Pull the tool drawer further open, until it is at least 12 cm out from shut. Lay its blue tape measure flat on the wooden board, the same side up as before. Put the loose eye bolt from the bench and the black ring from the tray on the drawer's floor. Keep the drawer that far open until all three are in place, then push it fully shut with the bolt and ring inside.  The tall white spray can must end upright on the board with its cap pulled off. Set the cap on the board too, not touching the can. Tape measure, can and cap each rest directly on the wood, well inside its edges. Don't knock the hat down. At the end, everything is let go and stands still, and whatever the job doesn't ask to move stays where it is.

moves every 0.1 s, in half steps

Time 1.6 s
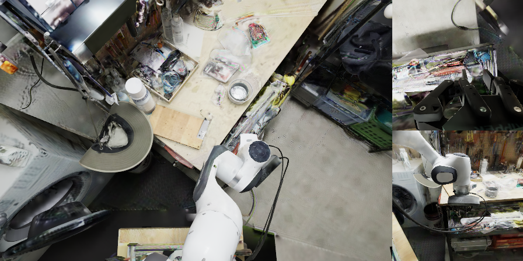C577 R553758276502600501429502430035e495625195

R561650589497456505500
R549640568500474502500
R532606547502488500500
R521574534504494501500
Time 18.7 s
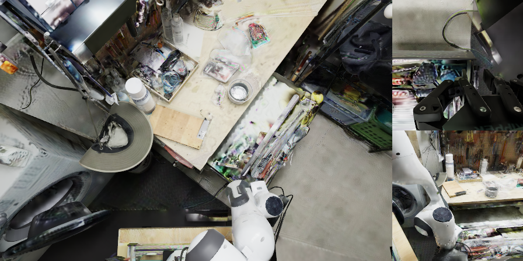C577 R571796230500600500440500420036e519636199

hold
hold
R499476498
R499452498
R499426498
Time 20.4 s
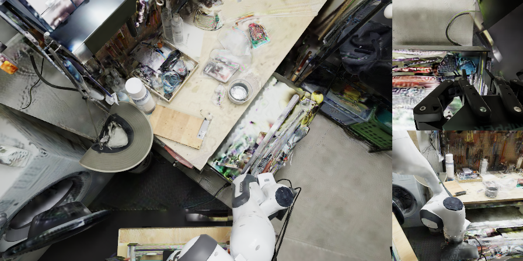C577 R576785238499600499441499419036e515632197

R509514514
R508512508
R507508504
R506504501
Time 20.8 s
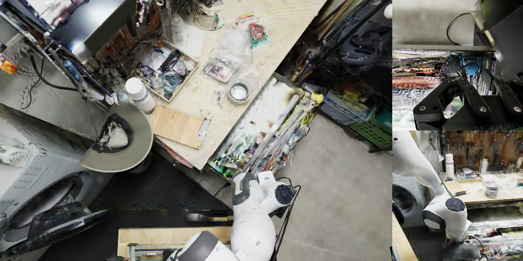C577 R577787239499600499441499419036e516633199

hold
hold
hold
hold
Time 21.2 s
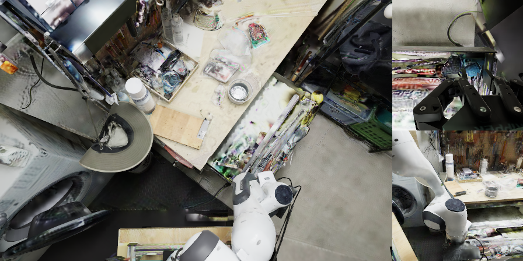C577 R578787239500600500441500420036e516634199

R498498500
R496498499
R496498499
R499498498
R499496498
R499496498
R499506498
R499516496
R499526496
R499534496
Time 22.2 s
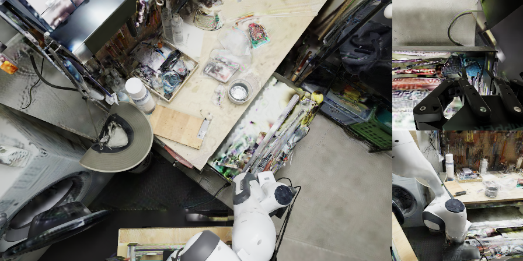C577 R577788239500600500440500420036e517634199

R499540496
R500542498
R502538499
R506534499
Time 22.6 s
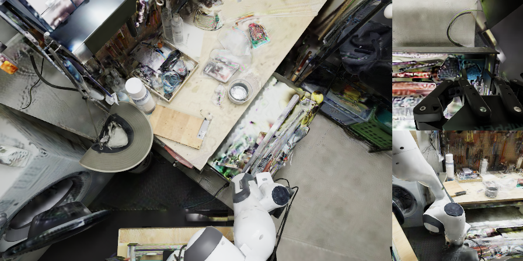C577 R577793239500600500440500420036e519636201

R508528502
R506526501
R506520501
R506516501
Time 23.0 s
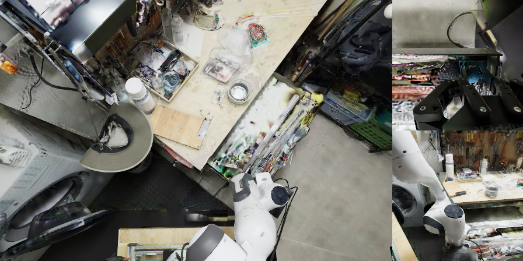C577 R577795239500600500440500420036e520638201

R506514501
R506512501
R506510501
R506510501
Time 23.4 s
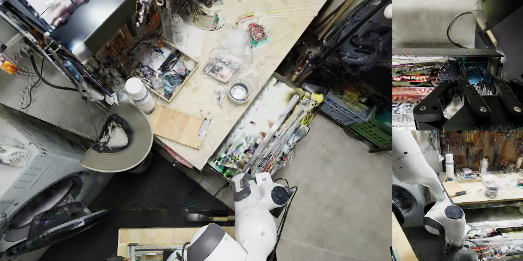C577 R577796239500600500440500420036e521638202

R503506503
R503504503
R503504503
R503504503
R501504502
R501504502
R501504502
R501504502
R501504502
R501504502
R501504502
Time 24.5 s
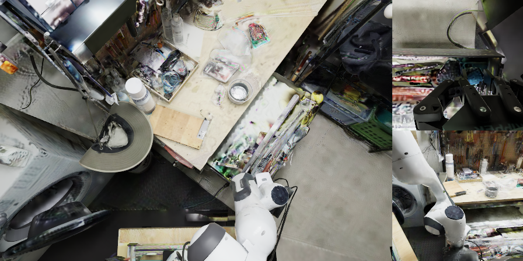C577 R577796239500600500441500419035e521639202

R501504502500500500464
R501504502500500500464
R501504502500500500467
R499502498500500500472
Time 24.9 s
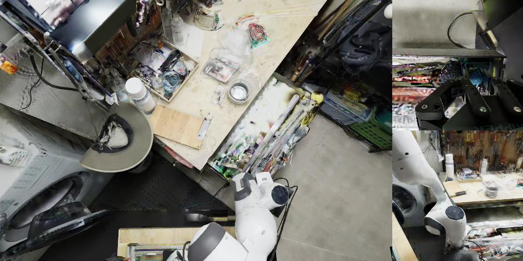C577 R578796239500600500441500419029e521639202

R499502498500500500472
R499502498500500500472
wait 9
R501492496
R503480495
R508470492
R511460488
R512446484
R507434481
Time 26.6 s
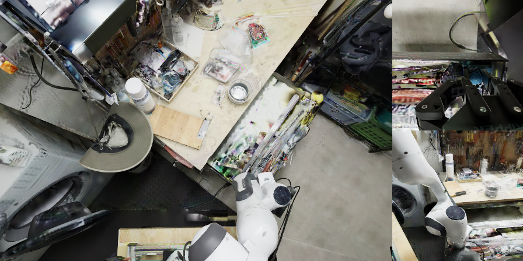C577 R580794239501600501440502420029e521638201

R496396483498502501490
R487360487
R453334509497506503490
R417320529497510503490
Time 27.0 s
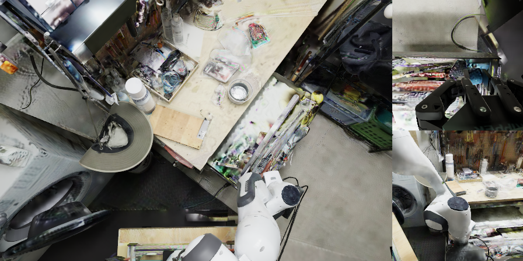C577 R583780242501600501440502420029e515632196

R377332548497510503490
R352350557497510503490
R344366559497512503490
R347378555496512501490
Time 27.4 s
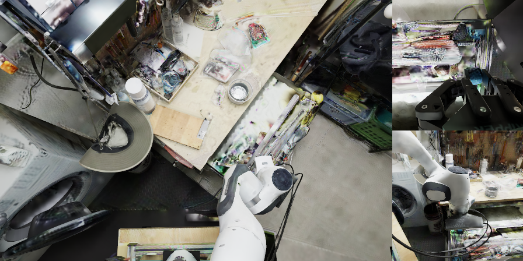C577 R566760256500600502437502422029e502622187

R353382555496512501490
R357386554496512501490
R361392557494512499490
R364398560494512499490
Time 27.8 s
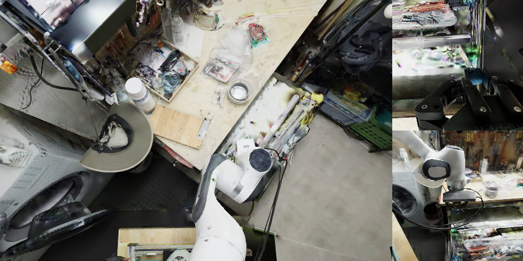C577 R544746270499600502434501425029e494619181

R365410566494514499490
R364422570494514499490
R365440574493514496490
R366454579493514496490
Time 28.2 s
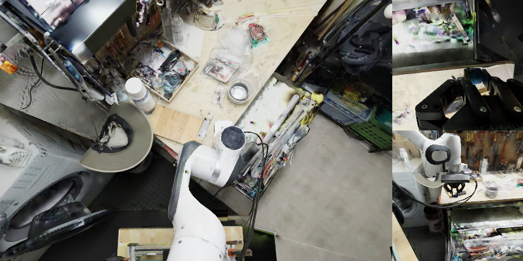C577 R522736285498600503431501428029e489618181

R369472583493514496490
R372486586493514496490
R390502578491512494490
R405514570491512494490
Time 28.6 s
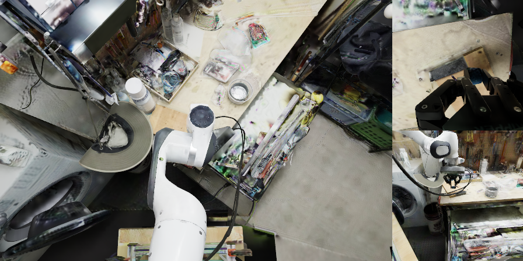C577 R501735299497600503428500431029e487621188

R444532544491510494490
R474544521491508494490
R501542502494506492490
R512532495496506493490
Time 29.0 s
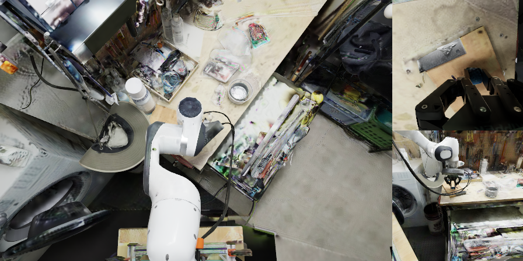C577 R494743304496600500427497432029e487624197

R512518495500506492490
R512510493500504492490
R512500493500504492490
R511500490500504492490
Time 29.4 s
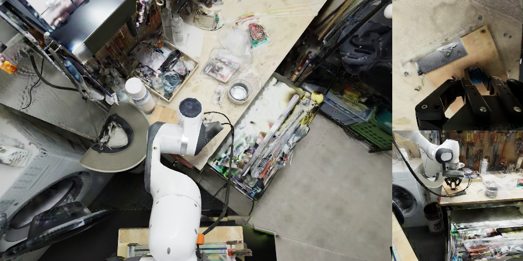C577 R494745305496600500427497432029e487625198

R511500490500504492490
R511500490500504492490
R511500490500504492490
R511500490500504492490
R509500490499504494490
R505500489
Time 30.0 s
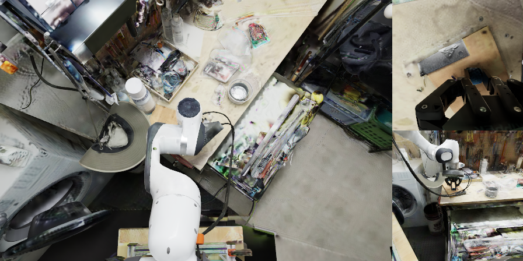C577 R495745305499600500426499433028e487625198

R505500489
R505500489
R505500489
R503500488
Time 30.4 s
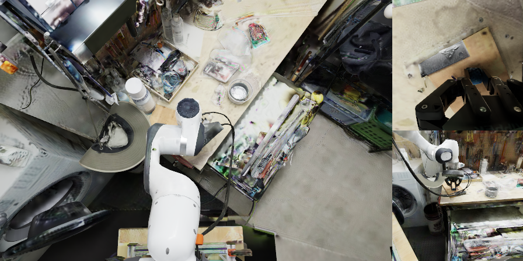C577 R495745305500600500425500434028e487625198

R500500490
R500500492
R497500495
R497500495
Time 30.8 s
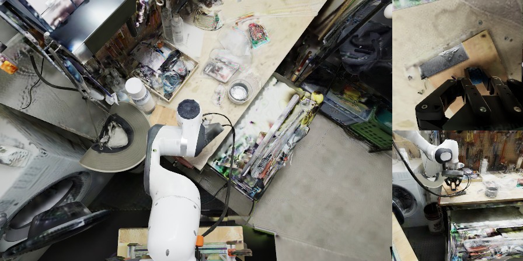C577 R496745304500600500425500434028e487625197

R497500497
R497500497
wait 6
R498500500500498500514
R498500500500498500512
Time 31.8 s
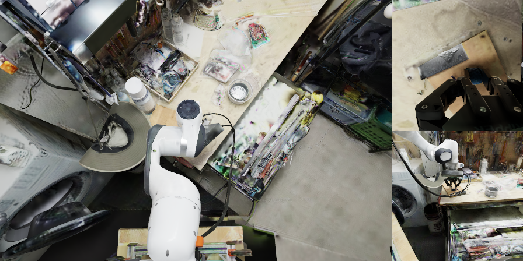C577 R496745303500600500425500434031e487625197

R498476501500498500512
R500448508500498500506
R517428539502512500500
R531418565500526500500
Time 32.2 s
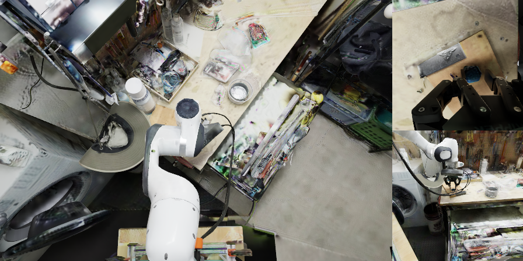C577 R495741304500600500424500435040e487625197

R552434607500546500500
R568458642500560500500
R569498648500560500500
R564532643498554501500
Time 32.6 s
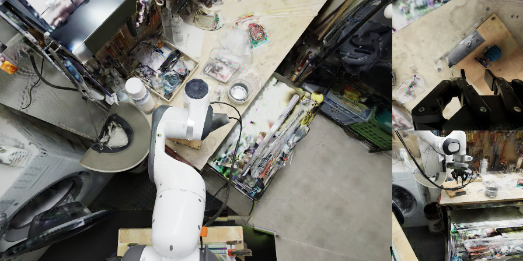C577 R503734318501600501410501457040e488629204

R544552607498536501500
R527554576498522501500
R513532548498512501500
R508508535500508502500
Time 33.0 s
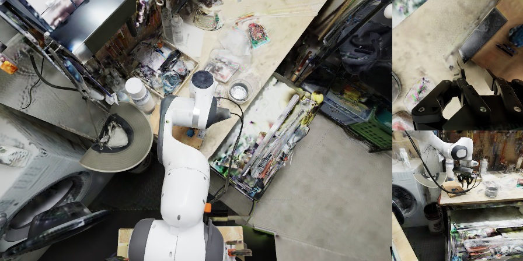C577 R507743326501600499406500466040e491637214

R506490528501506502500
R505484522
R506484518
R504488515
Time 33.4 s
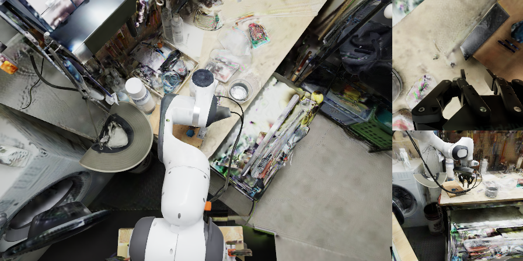C577 R507742328501600500406501467040e491638215

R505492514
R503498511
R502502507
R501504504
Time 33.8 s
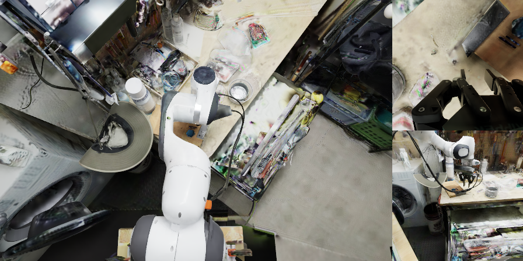C577 R508741330500600500405500469040e491639216

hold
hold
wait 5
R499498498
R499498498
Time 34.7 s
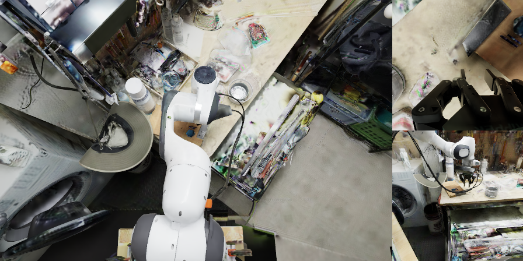C577 R508742330500600500405500469040e491640216

R519498490500492500488
R541498483500486500488
R573498472500476500490
R593498463500468500500
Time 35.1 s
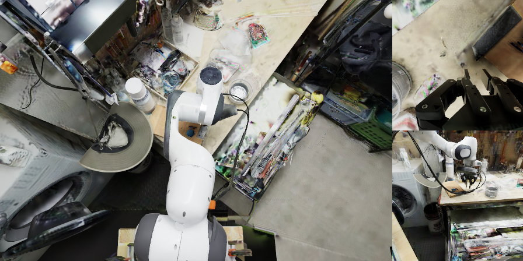C577 R515742329500600500407500463028e493640216

R599500456500464500500
R596502453500464500500
R567512461500470500500
R540522471500478500500
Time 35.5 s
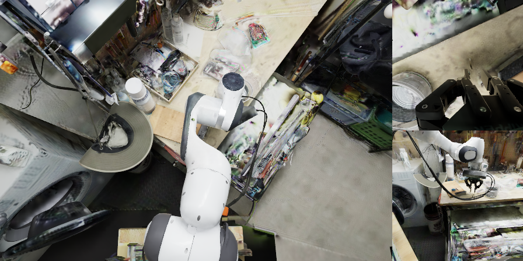C577 R530743323500600499413499450028e498639215

R512530482502484499500
R498536491502490499500
R494536501505492497500
R497534503507494498500
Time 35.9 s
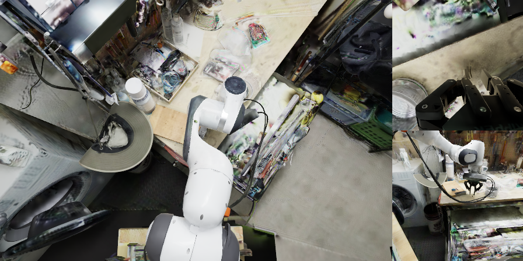C577 R531746321499600497415497447028e499640214

R501532506507494498500
R502530507505496497500
R504526507505496497500
R504524509507496498500
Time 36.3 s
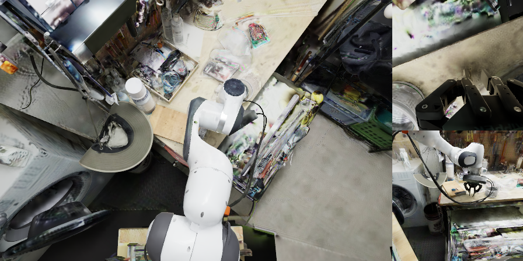C577 R530749321499600497415497447028e499640215

R504522509507496498500
R504520509507496498500
R504520509507496498500
R504520509507496498500
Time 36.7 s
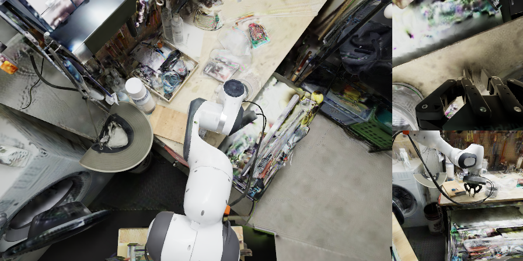C577 R531751321499600497415497447028e500641215

R502518509505496497500
R502516507505496497500
R502514507505496497500
R502514509505496497500
R502514507505496497500
R502514509505496497500
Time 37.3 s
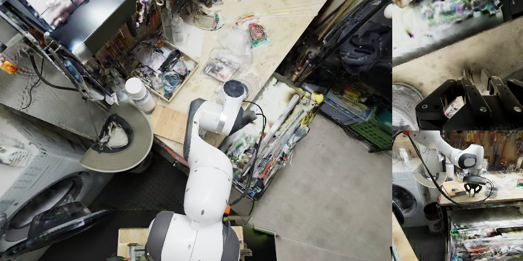C577 R531751321499600498416498447028e500641216

R502514507505496497500
R501514502
R502514500
R500500500500500500500
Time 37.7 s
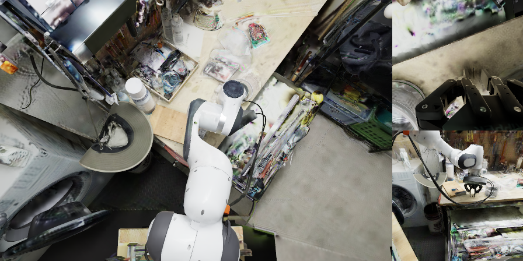C577 R531751322499600499416499446028e500641216

hold
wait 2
R500504500500500500472
R500506500500500500472
R500506500500500500474
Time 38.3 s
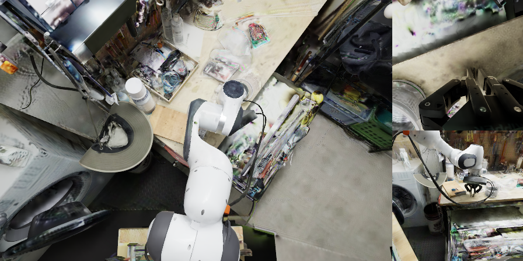C577 R531751322499600500416499446012e500641216

R499506498500500500484
R499506498498500500493
R499506498
R499506498
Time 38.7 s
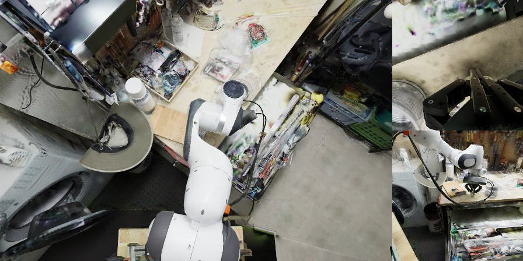C577 R531751322500600500416499446004e500641215

R499506498
R499506498
R499506498
R499506498
R499506498
R499506498
R499506498
R499506498
R499486498
R499464498
R503432495
R510402492500502500496
R549394477500504500496
R588398458
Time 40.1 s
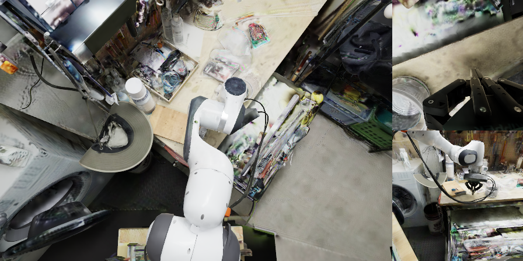C577 R533745322499600499416499446004e500639214

R629424437500506500496
R654448426
R648490425500504500496
R633520427502504500496
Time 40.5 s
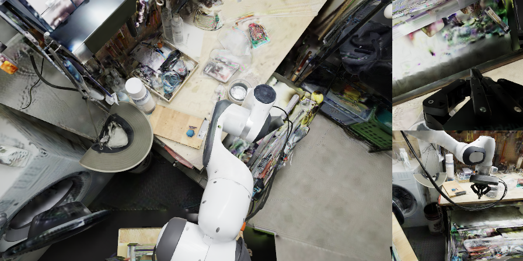C577 R556742311501600498414499449004e506638210

R590568450
R558606475
R526638496506500501496
R510652509506500501496
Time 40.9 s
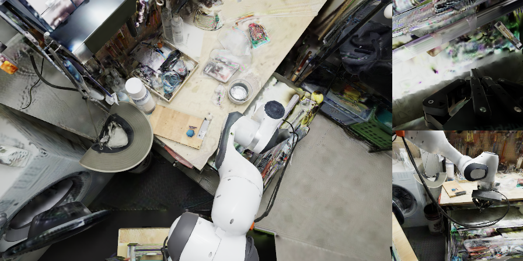C577 R565760304500600497413498450004e511642212

R504652515506500501496
R506646518508500500496
R509620521508500500496
R511598521508500500496
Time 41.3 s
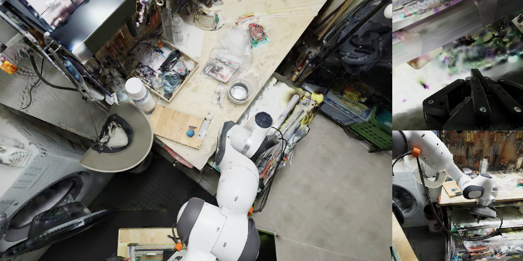C577 R564786303500600496414498450004e515653220

R515570524508500500496
R516552529508500500496
R517528531508500500496
R517514531508502500496
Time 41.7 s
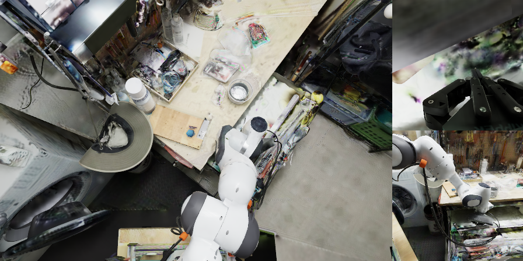C577 R563798302500600496414498449004e517660223

R518502529508502500496
R518498529508502500496
R516494527508502500496
R517494525508502500496
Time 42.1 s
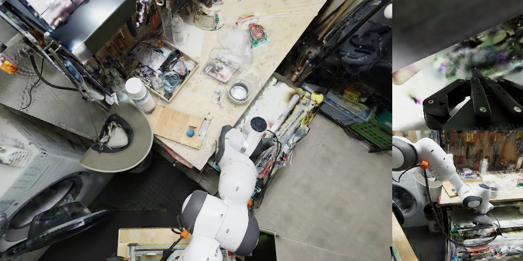C577 R564799303500600496414498449004e518662224

R515494524508502500496
R515494524508502500496
R515494524508502500496
R515494524508502500496
R514494520
R509494513
